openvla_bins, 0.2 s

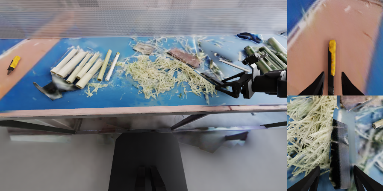R 351 -48 361, -40 -9 91, 80 -53 30, 55. L -709 -191 365, -27 -17 95, 92 -34 20, 28. Base. Camera 305, -1 -50 -86

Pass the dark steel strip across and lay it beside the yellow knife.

131 126 130 128 128 128 136 146 127 119 132 136 143 72 128 128 128
